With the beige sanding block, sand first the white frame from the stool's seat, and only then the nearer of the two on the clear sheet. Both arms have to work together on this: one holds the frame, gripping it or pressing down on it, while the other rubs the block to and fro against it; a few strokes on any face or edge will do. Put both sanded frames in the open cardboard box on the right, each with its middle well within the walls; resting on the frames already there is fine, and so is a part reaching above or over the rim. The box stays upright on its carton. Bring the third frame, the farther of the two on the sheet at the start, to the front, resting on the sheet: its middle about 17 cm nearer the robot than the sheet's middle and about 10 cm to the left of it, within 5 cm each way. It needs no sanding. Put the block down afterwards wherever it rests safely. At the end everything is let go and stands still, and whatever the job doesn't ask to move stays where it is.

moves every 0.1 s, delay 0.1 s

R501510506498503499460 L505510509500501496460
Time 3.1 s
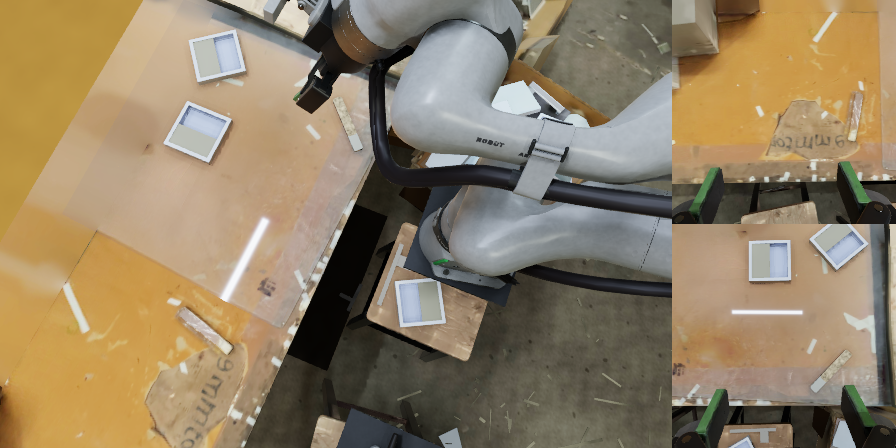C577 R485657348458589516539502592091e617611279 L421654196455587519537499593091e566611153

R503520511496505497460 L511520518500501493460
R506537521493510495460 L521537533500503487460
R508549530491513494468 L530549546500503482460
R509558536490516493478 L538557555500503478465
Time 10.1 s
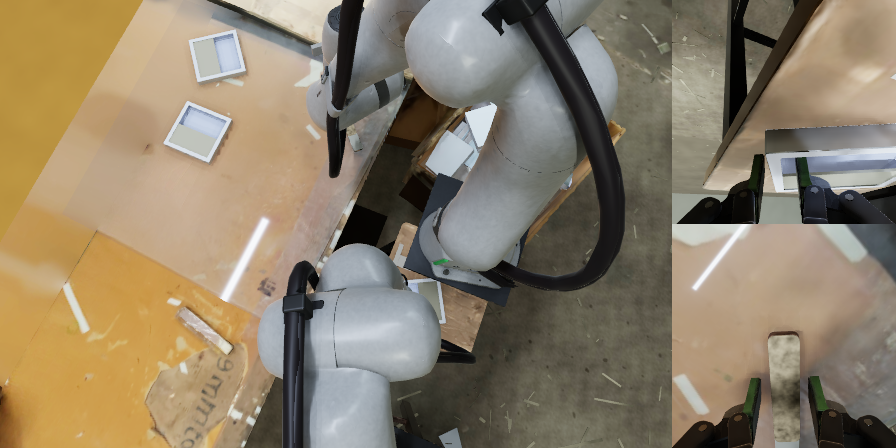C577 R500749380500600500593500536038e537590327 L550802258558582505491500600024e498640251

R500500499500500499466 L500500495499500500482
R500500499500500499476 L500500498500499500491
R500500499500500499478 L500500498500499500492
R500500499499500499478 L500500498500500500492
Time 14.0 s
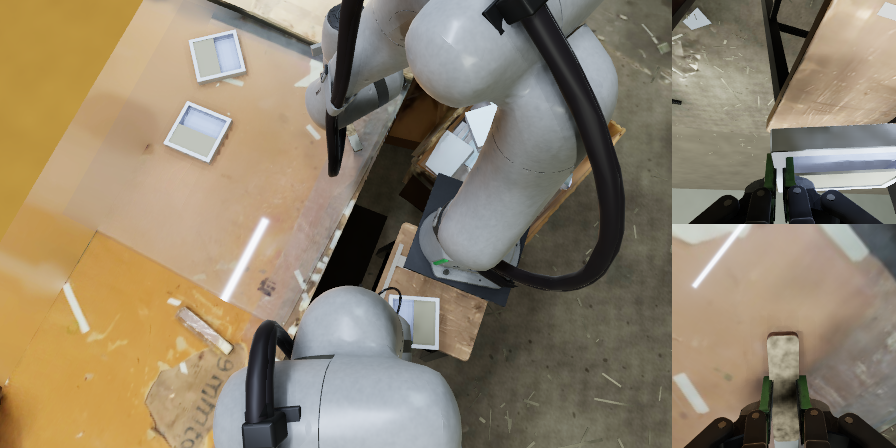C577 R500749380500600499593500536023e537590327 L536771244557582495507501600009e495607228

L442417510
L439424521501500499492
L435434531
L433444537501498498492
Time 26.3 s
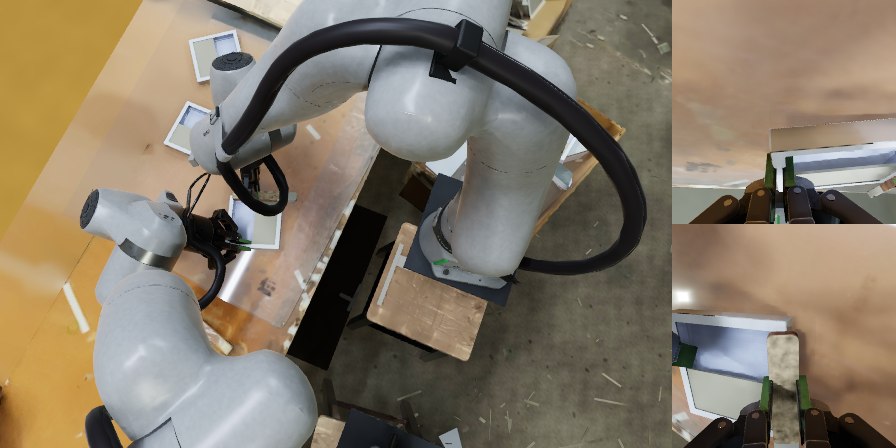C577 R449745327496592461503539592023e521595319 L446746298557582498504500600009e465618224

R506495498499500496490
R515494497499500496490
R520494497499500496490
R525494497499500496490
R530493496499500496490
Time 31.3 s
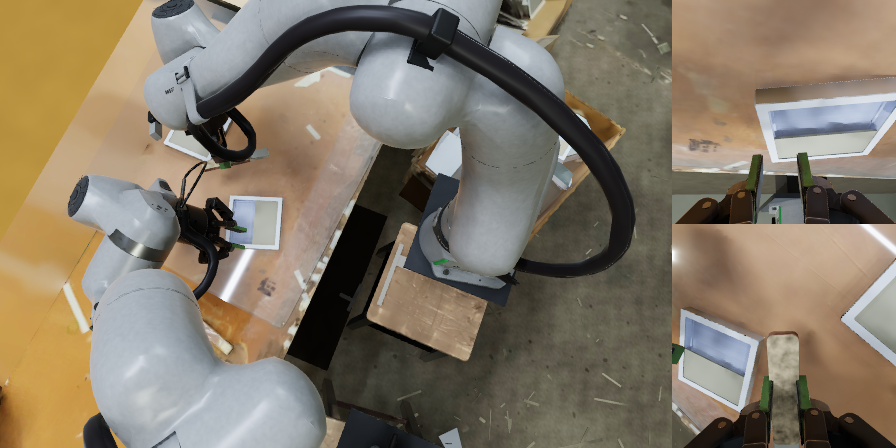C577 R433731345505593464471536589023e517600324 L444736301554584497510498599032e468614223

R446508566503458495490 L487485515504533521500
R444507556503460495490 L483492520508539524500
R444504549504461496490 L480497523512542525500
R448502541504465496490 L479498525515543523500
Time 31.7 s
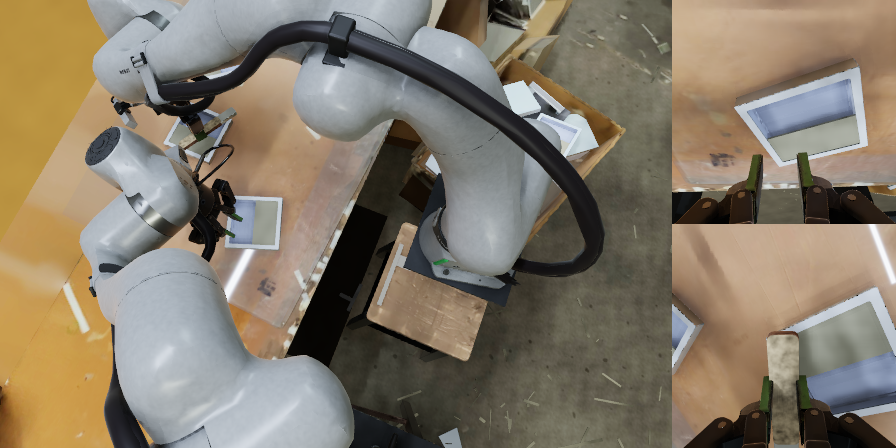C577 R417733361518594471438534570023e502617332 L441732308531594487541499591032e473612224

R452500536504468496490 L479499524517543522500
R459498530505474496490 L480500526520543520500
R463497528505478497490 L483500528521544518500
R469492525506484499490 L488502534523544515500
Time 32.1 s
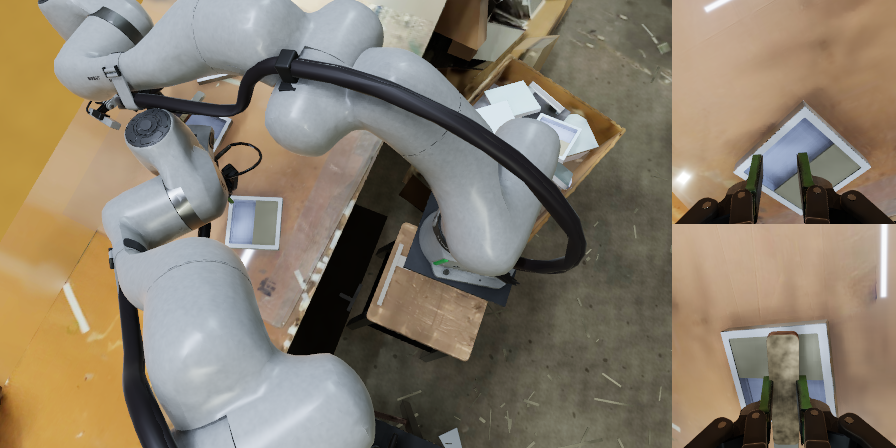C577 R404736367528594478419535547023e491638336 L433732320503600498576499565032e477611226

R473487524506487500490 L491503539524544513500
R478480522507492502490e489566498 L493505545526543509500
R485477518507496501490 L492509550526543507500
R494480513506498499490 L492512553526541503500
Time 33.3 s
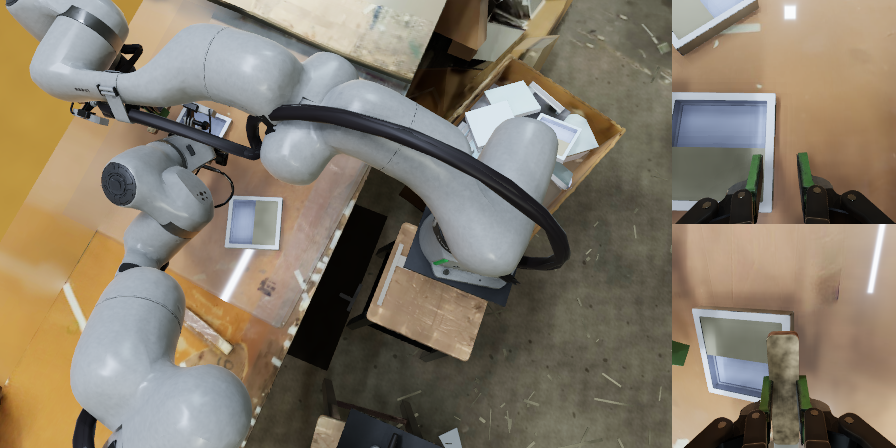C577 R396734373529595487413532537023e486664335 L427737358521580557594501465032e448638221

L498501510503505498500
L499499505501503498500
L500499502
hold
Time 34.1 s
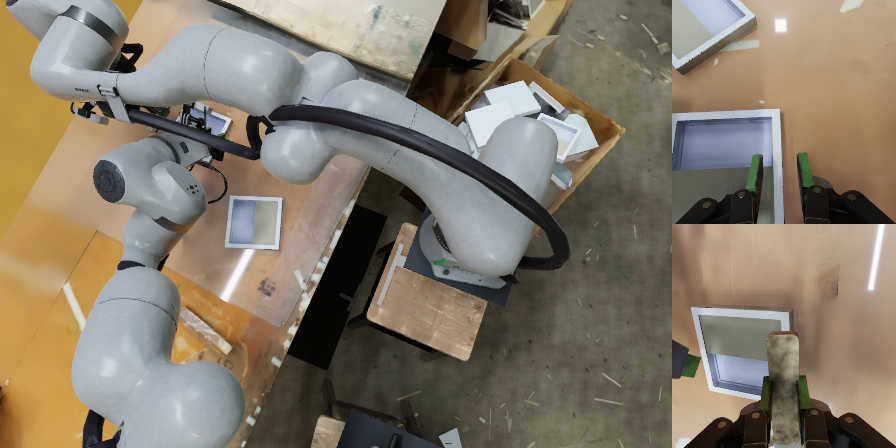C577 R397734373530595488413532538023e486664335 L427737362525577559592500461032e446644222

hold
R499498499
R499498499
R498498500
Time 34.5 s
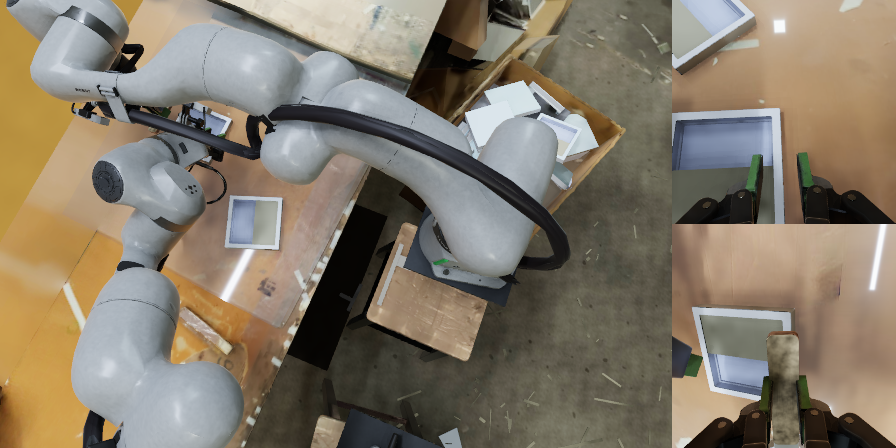C577 R397734373530595488413533538023e486663335 L427738362526577559592499460032e446645222

R499499499
L501508506
R498501499 L503517513
R498502500 L504521517
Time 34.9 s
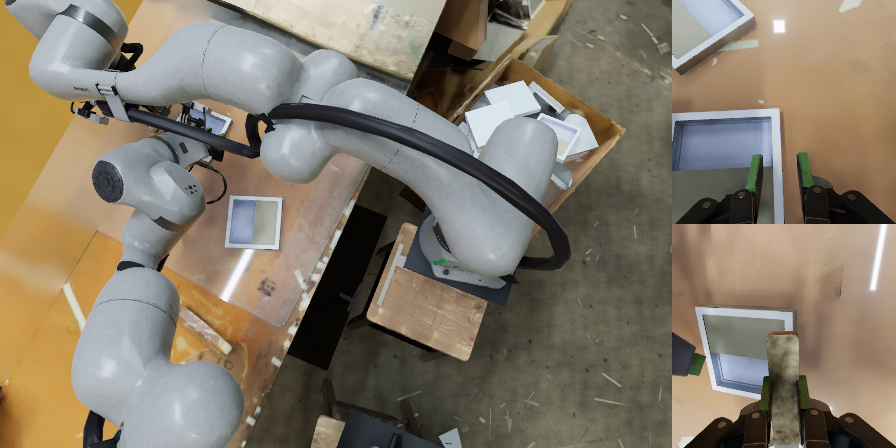C577 R397733373530594487413533538023e486662335 L427738362526577559592499460032e446645222

R498501500 L505523519
R498501501 L504521518
R498501501 L502519516
R501510496 L500516513
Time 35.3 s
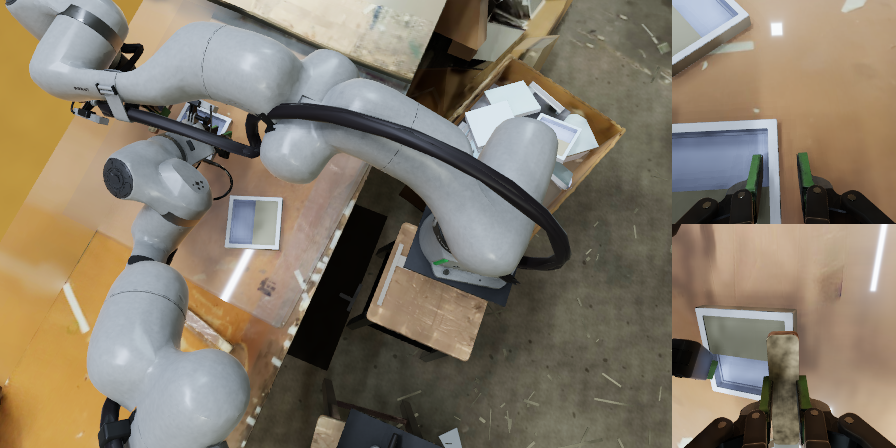C577 R397733373530594487414533538023e486662335 L429743366528576559592498460032e447651226

R502517492 L499514512499499503500
R504518491e504458498 L498510509499499503500
R504520492e504460498 L497508506499499503500
R507517493e503466499 L497506504
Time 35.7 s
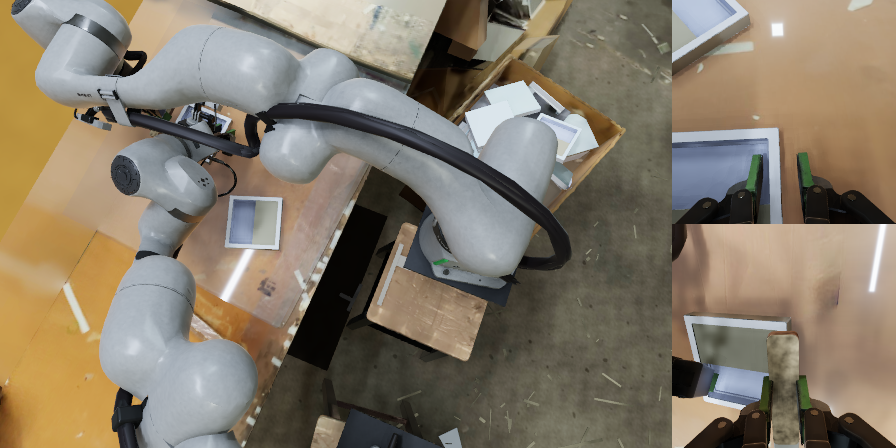C577 R396738372530595487413532538023e486661335 L430746369528576559592498460032e448655228

R508513494 L496506502
R506512495 L496506502
R504512497 L497506502499500503468
R502512498 L498505502499500503468
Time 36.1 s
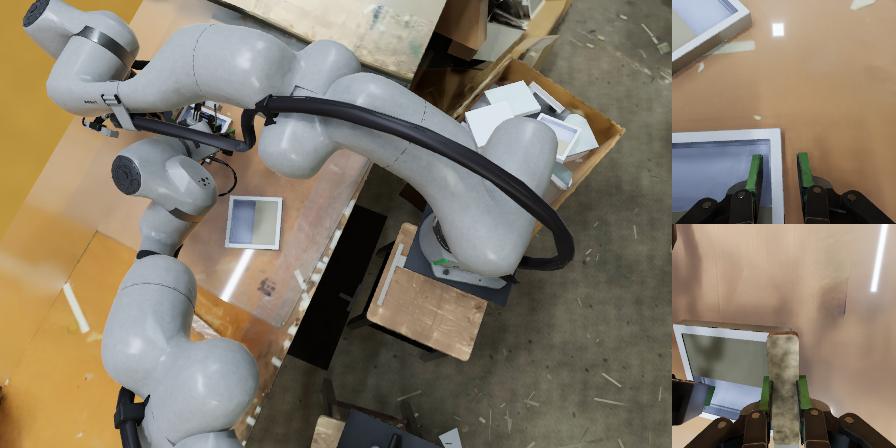C577 R398743370530594487414533538023e486656335 L430747369527576559592498460031e449656229

R501508499 L498504502499500502472
R500504500 L499505502499500502482
R500503500 L499505502499500502491
R500503499 L499505502499500502491
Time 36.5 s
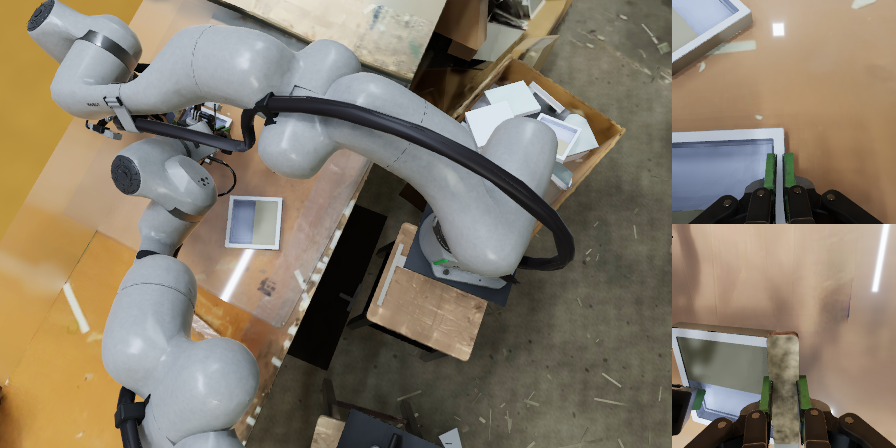C577 R398745370531594487414533538023e486655335 L429747369527576559592499460009e449656229

R500503499 L499504501499500502492
R500503499 L499504500
R500503499 L499504500
R500503499 L499504499
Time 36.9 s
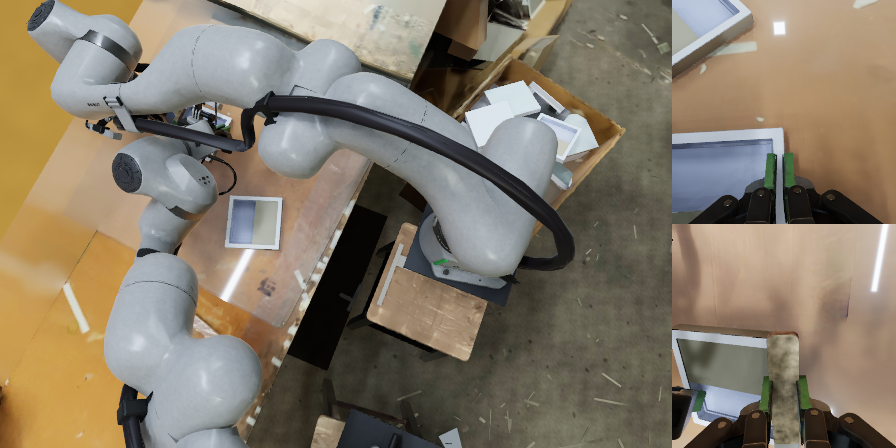C577 R398745370530594487414533538023e486655335 L429747370526576559592499460009e449656229

R500503499 L499504499
R502503503 L499504499
R505502508 L499504499
R507502512 L499504499
R509501516 L499504499
R510500519 L499504498
R511499520 L499504498
R511498520 L499504498
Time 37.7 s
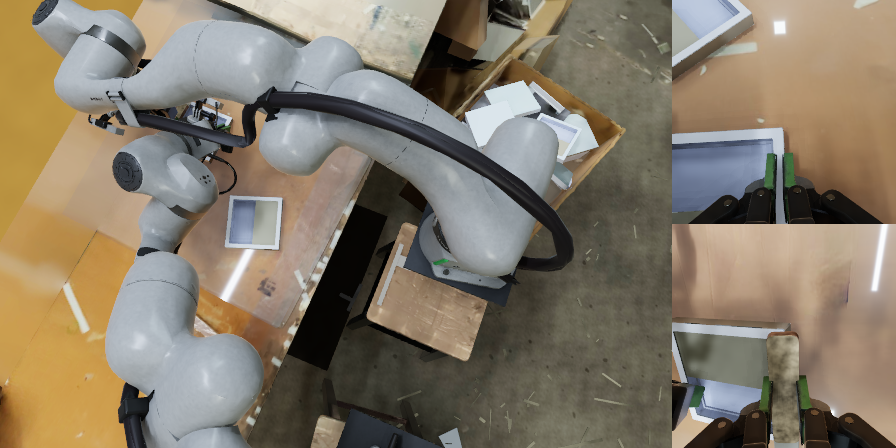C577 R399745373530594486414533539023e487655336 L429747370526576559591500460009e450656230

R511499520 L499504498
R510498520 L499504498
R510498520 L499504497
R511499520500497500490 L499504497
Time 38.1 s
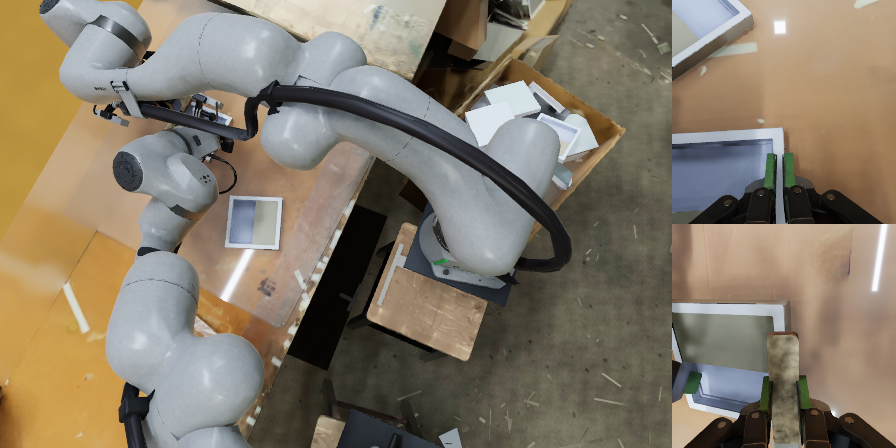C577 R401745378530594486414533540023e488655338 L429747370526576559591500460009e450656230

R511499521501497500490 L499504497
R506497513501497499490 L499504497
R502497504501497499490e500502500 L499504497
R498497497501497499490 L499504497
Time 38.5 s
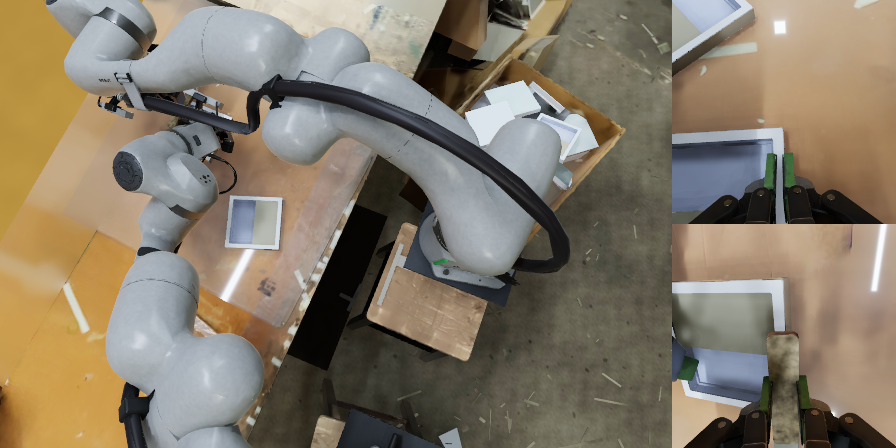C577 R403745381529595485414533540023e488655340 L429747370526576559591500460009e450656230

R496497492501497499490 L499504497
R494497488501497499490 L499504497
R493497486501497499490 L499504497
R493497486 L499504497
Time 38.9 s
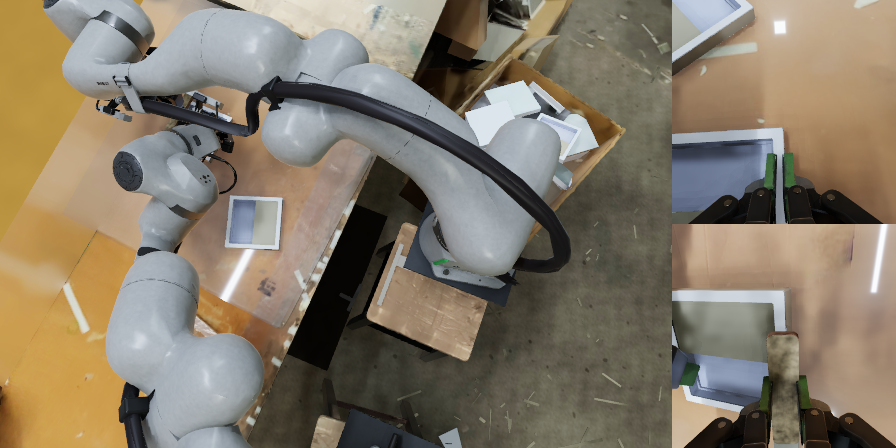C577 R402745379529594485414533538023e488655339 L429747370526576559591500460009e450656230

R493498486 L499504497
R493496486 L499504497
R493495486 L499504497
R493495486 L499504497
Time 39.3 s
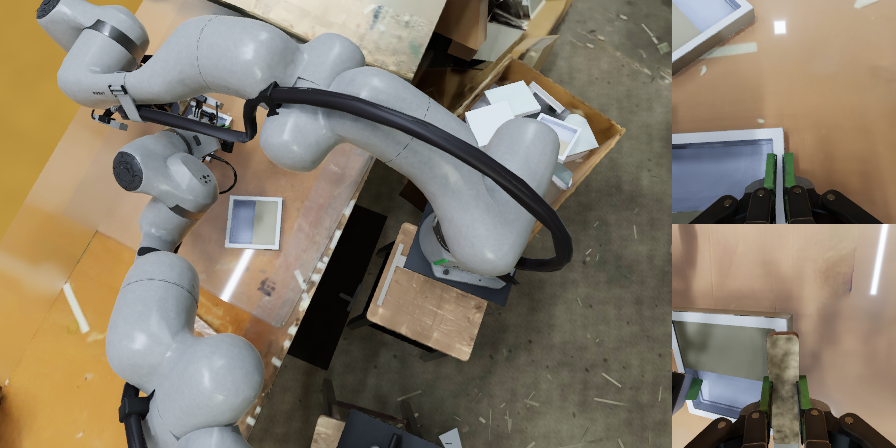C577 R400745375529594486413533537023e487655337 L429747370526576559591500460009e450656230

R493495486 L499504497
R497495495 L499504497
R501496504 L499504497
R505496512 L499504497
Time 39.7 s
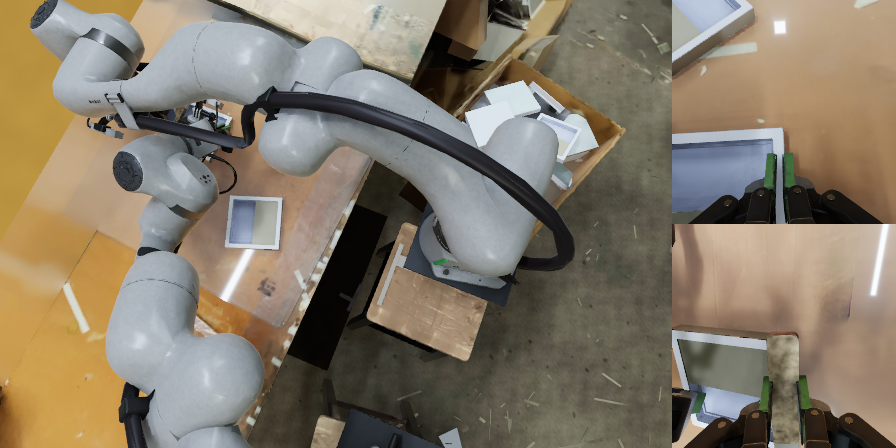C577 R398745370530594486413533537023e486654335 L429747370526576559591500459009e450656230

R507495517 L499504497
R508493520 L499504497
R508494521 L499504497
R509494521 L499504497
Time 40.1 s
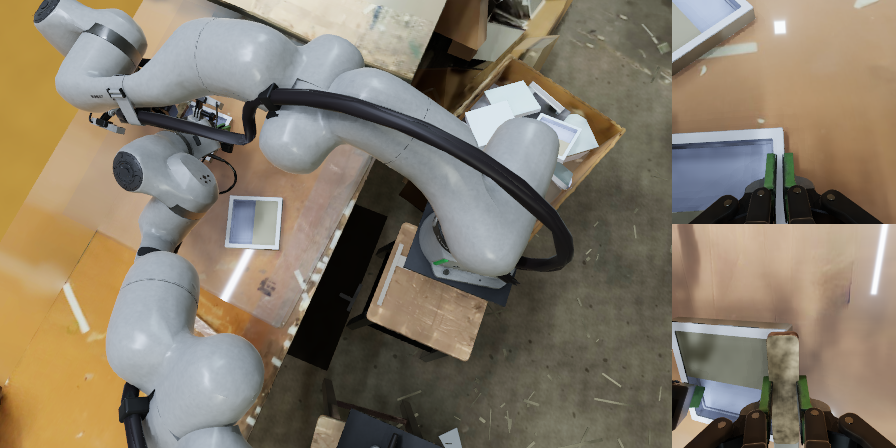C577 R400745373529594485414533538023e487654337 L429747370526576559591500459009e450656230

R508494521 L499504497
R508494521 L499504497
R509495521502497499490 L499504497
R509495521502497499490 L499504497
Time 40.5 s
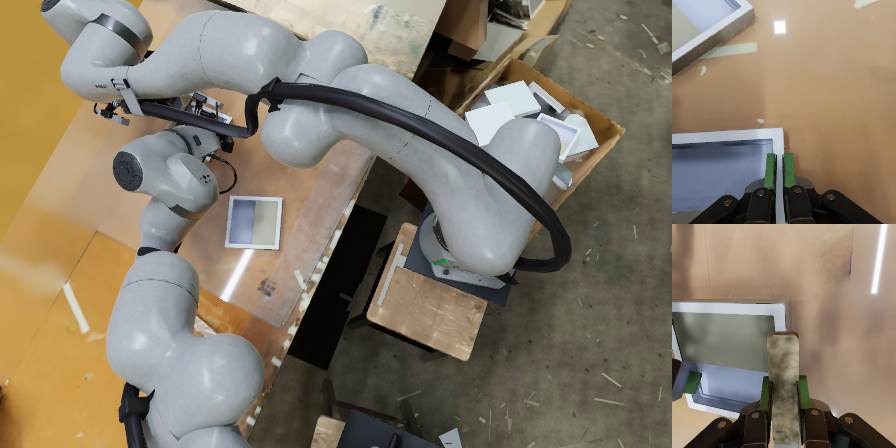C577 R402745378529594485414533539023e488654339 L429747370526576559591500459009e450656230

R509495521502497499490 L499504497
R505495513502497499490 L499504497
R500495504502497499490 L499504497
R497496497502497499490 L499504497
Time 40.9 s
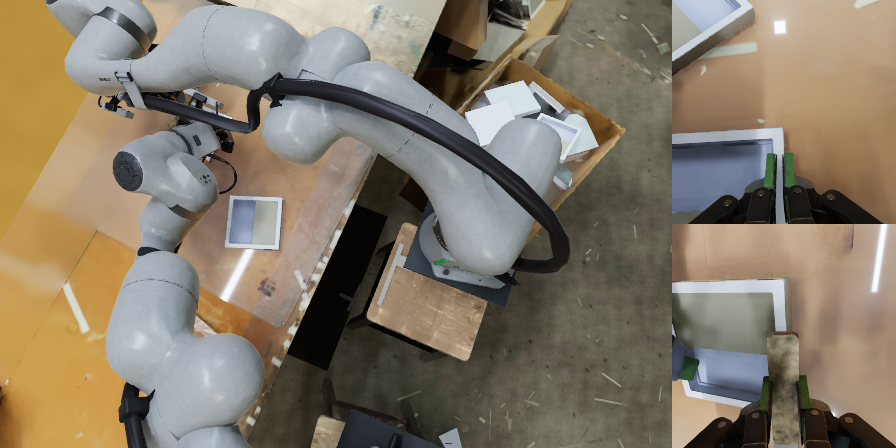C577 R403745381529594485414533539023e489654340 L429747370526576559591500459009e450656230

R495496492502497499490 L499504497
R494496490502497499490 L499504497
R493496488 L499504497
R492495488 L499504497
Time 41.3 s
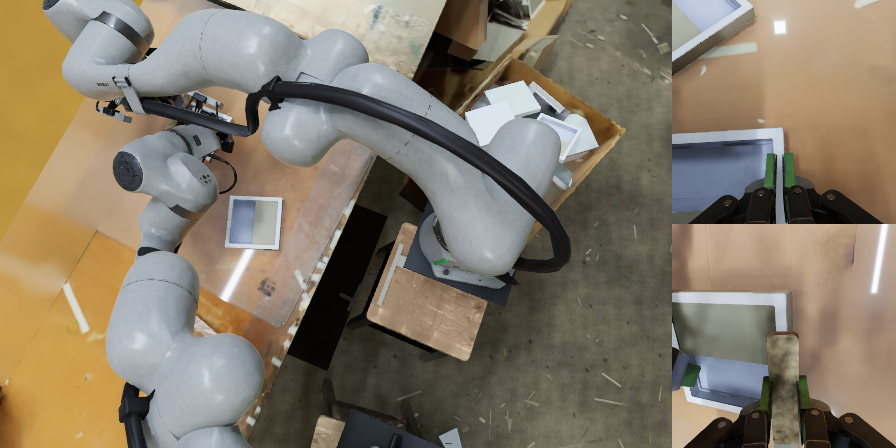C577 R402745378529594485413533538023e488654339 L429747370526576559591500459009e450656230

R492494488 L499504497
R492494488 L499504497
R493495488 L499504497
R493496488 L499504497
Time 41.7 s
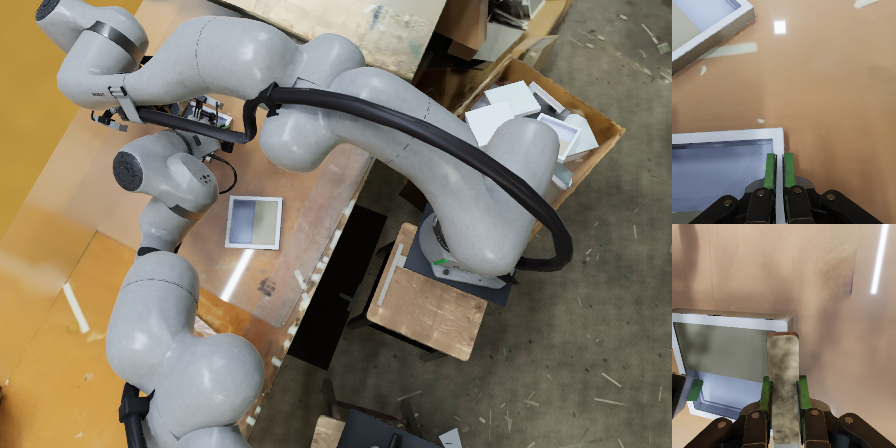C577 R400745374530594486413533537023e487654337 L429747370526576559591500459009e450656230

R494498487 L499504497
R498498495 L499504497
R502500503 L499504497
R505497510 L499504497
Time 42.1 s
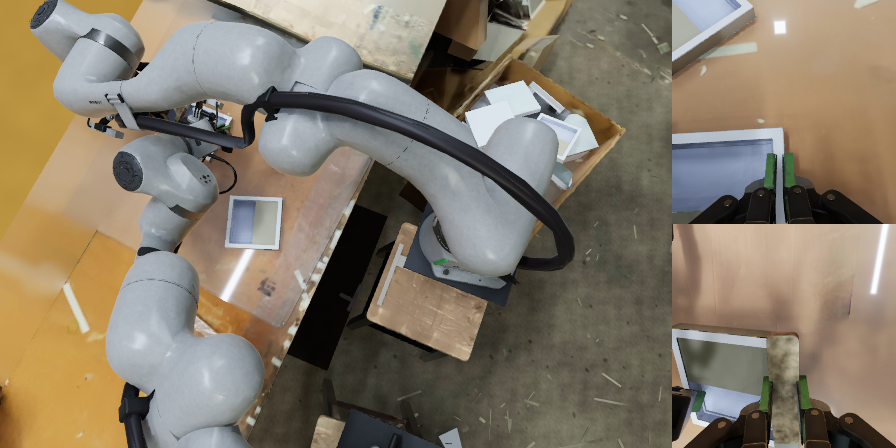C577 R399745371530594487413533537023e486654335 L429747370526576559591500459009e450656230

R507497515 L499504497
R508497519 L499504497
R509497521 L499504497
R509496521 L499504497
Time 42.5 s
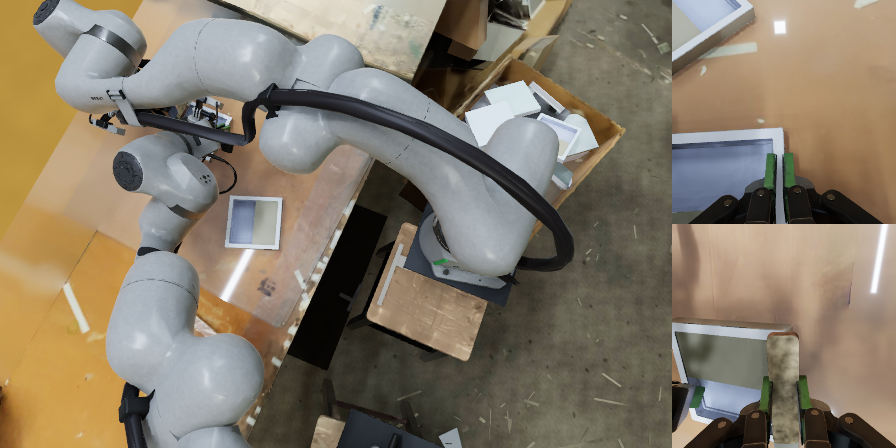C577 R399745372530594486414533538023e487654336 L429747370526576559591500459009e450656230

R509497521 L499504497
R509497521 L499504497
R509497521 L499504497
R510498522 L499504497
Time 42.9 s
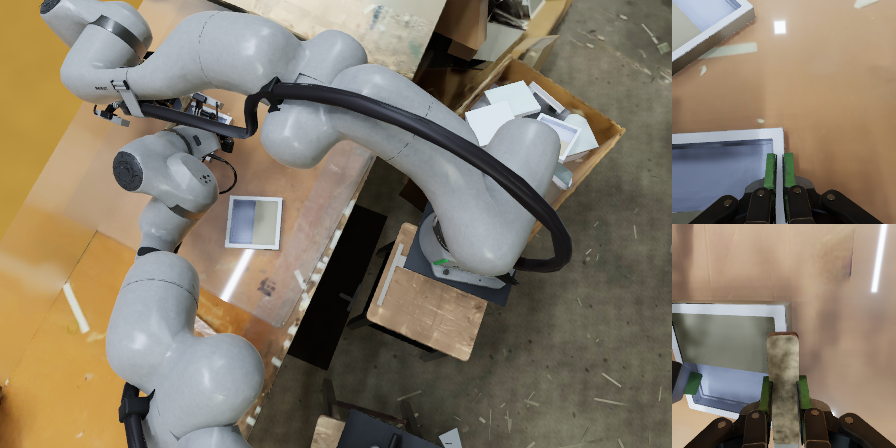C577 R402745377529594485414533539023e488654338 L429747370526576559591500459009e450656230

R510498522501497499490 L499504497
R506499513501497499490 L499504497
R502499505501497499490 L499504497
R498500497501497499490 L499504497
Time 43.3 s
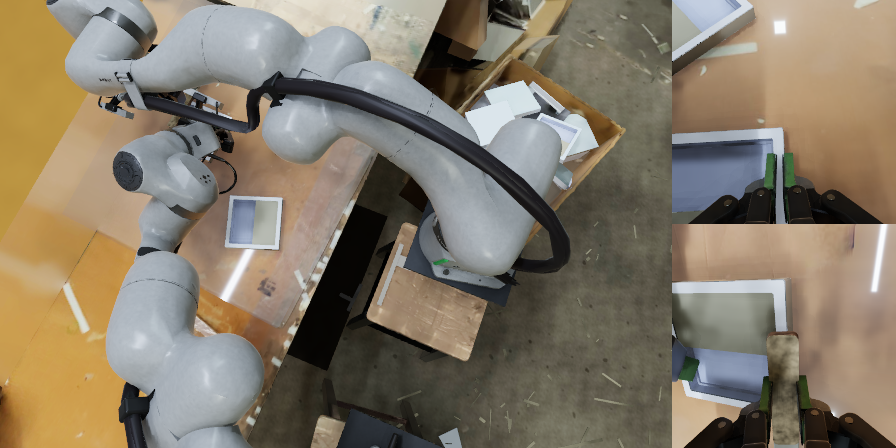C577 R403745381529594485414533539023e489654340 L429747370526576559591500459009e450656230

R496500492501497499490 L499504497
R493499488501497499490 L499504497
R492497486 L499504497
R492498485 L499504497
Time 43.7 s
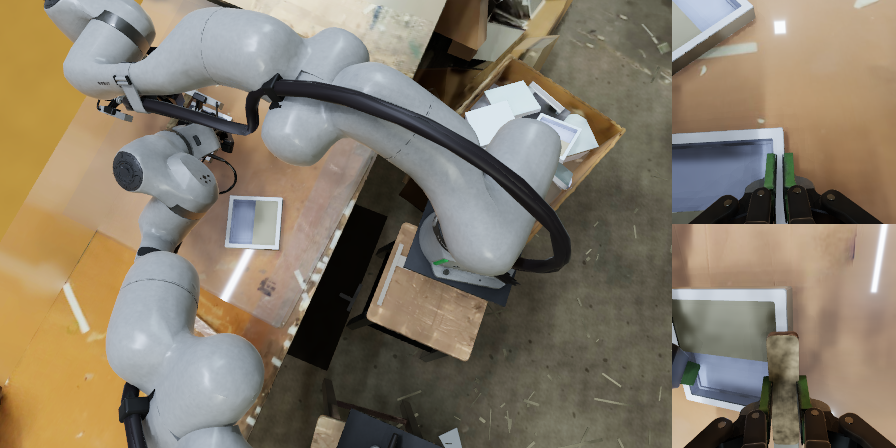C577 R402745379529594485414533538023e488654339 L429747370526576559591500459009e450656230

R492498485 L499504497
R493499487 L499504497
R494498488 L499504497
R494497490 L499504497
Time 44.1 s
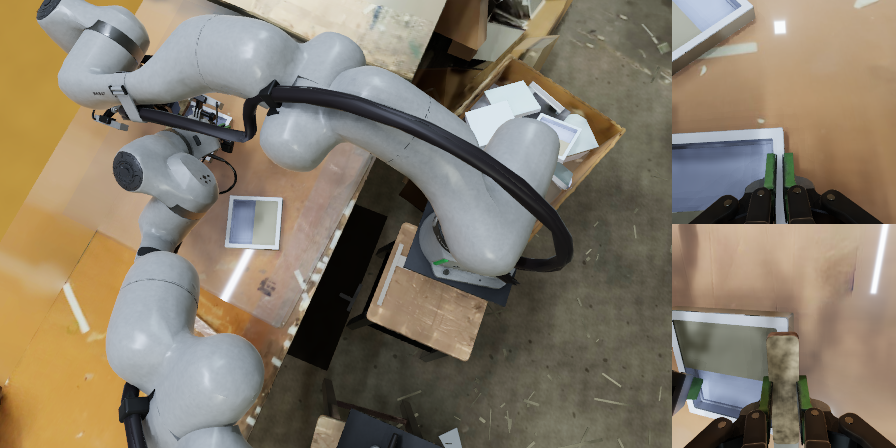C577 R401745375530594486413533537023e487654337 L429747370526576559591500459009e450656230

R494496491 L499504497
R494497491 L499504497
R495497491 L499504497
R495496493 L499504497
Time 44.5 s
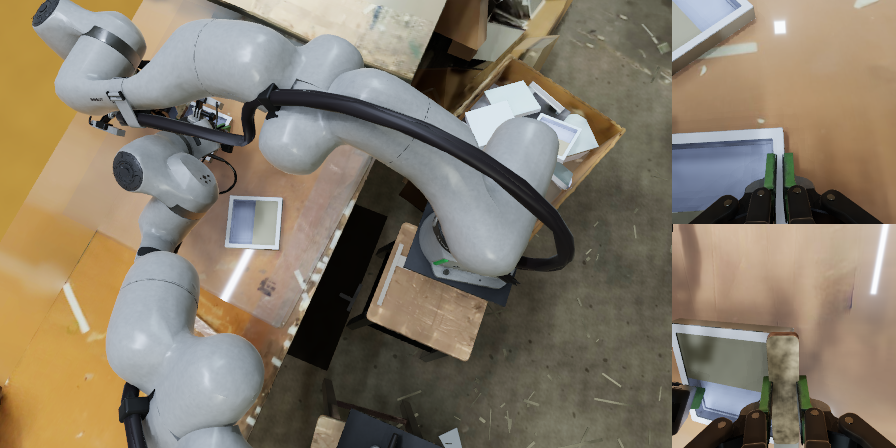C577 R399745371530594486413533537023e487654336 L429747370526576559591500459009e450656230

R496496495 L499504497
R497497498 L499504497
R498497499 L499504497
R499497500 L499504497
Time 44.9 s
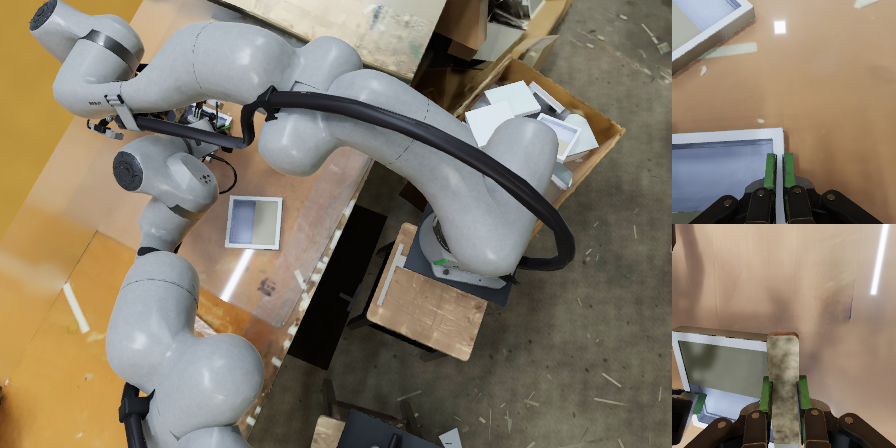C577 R398745370530594486413533537023e486654335 L429747370526576559591500459009e450656230

R500500500 L499504497
L499504497
L499504497
L499504497
L499504497
L499504497
L499504497
L499504497
L499504497
L499504497
L499504497
L499504497
L499504497
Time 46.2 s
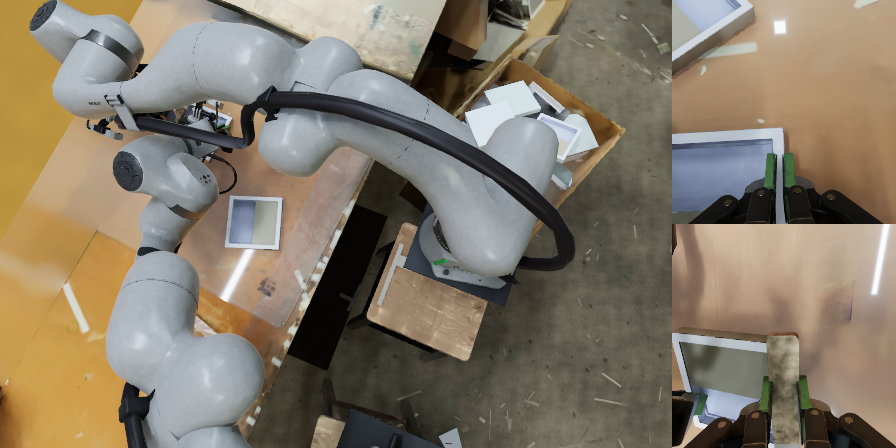C577 R399745370530594486413533537023e486654335 L429747370526576559591500459009e450656230

L499504497
L499504497
L499504497
L499504497
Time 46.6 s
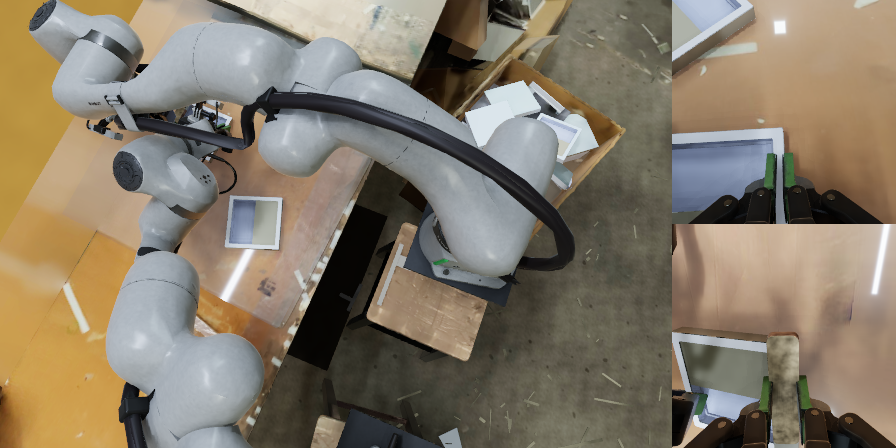C577 R399745370530594486413533537023e486654335 L429747370526576559591500459009e450656230

L500502499
L500499500
L500499500499499500523
L500499500499499500523
L500498499499499500523
L500498499499499500512
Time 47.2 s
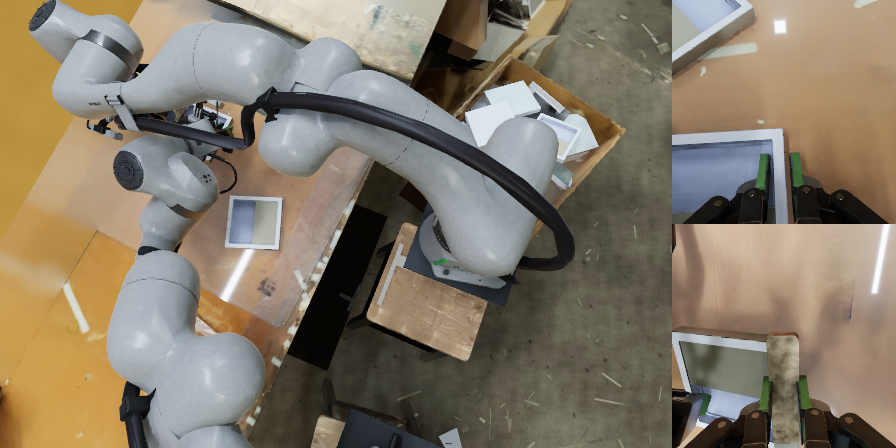C577 R399745370530594487413533537023e486654335 L429747370526577559591500459025e450656230

L499488498
L499479498
R500490500 L499465496
R500480500 L500452494
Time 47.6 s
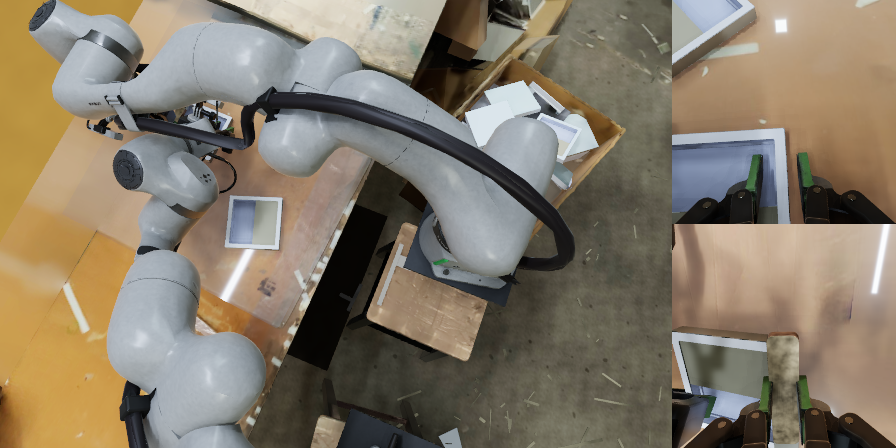C577 R399745370530594487413533537023e486654335 L429747370525577559591501459032e450656230

R506472501500502502490 L501442477497497499500
R514466503501504502490 L502438459496496499500
R529467506501508504490 L501442433494494499500
R541471507502511505490 L501448413492492500500
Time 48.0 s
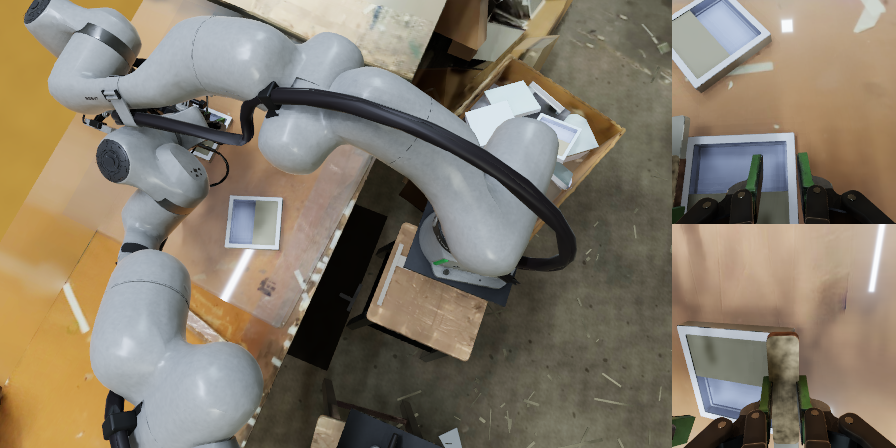C577 R398742371529595487413532539023e487652335 L426734370523577559592503462032e450647228

R559478508503515507490 L503458398491490501500
R574484506503519508490 L506466390490490501500
R597494501503523507490 L509473386490489502500
R622511494502526505490 L510477385490489502500
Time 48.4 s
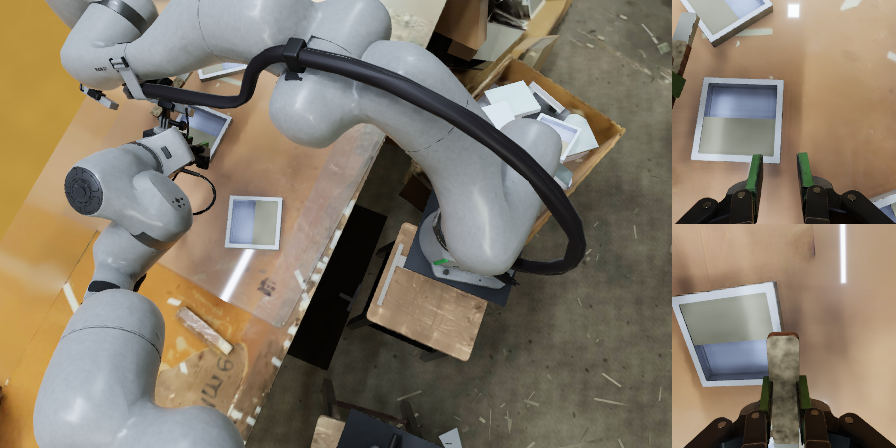C577 R401730382514599492417516553023e496630337 L422720345517582555595500470032e450623210

R635526490503528504490 L510479386490489503500
R644533489504529504490e571418474 L510480387490489504500
R641538485504528503490e565431475 L509481391490489504500
R635540481503526503490 L508482394490490505500
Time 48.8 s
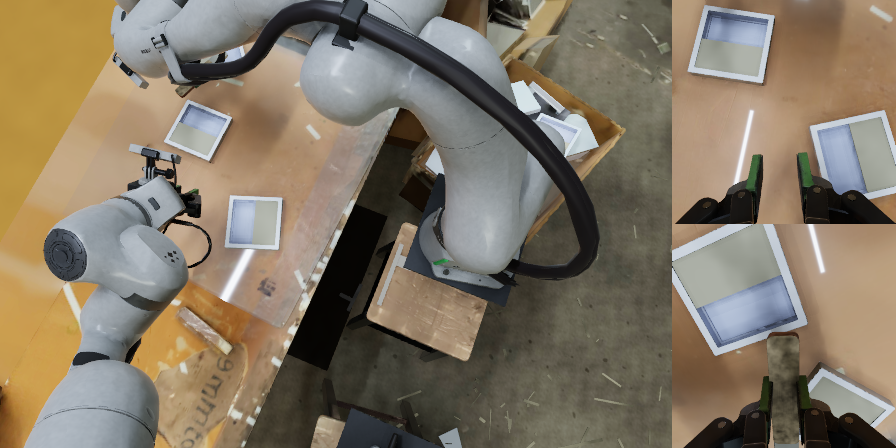C577 R419728392503600498429504570023e508612336 L421714317513586550598497481032e458604193

R613543473500520501490 L508486403490492506500
R581539473500515502490 L508491410489494506500
R542523481501510504490 L509496421489496506500
R519513488501506504490 L509500432488497505500
